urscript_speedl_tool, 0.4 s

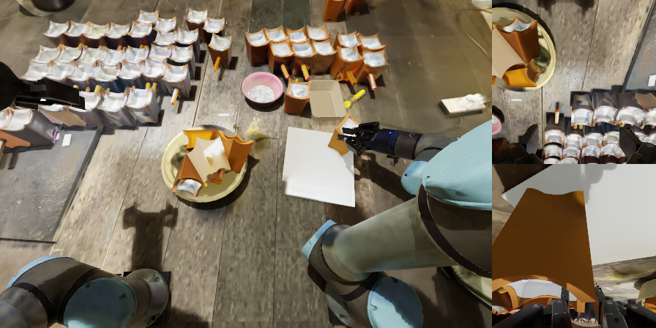R 339 646 415, -61 57 55, -64 5 -76, 29. L -366 347 292, 0 89 46, -100 1 -2, 88. Camera 770, 0 91 42, 100 0 0

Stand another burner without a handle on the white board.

speedl(in_tool([-0.032, -0.002, -0.022, 0.00, 0.00, 0.00]), a=5) # right
rq_move(173) # right
speedl(in_tool([0.000, 0.000, 0.000, 0.00, 0.00, 0.00]), a=5) # left
rq_move(0) # left
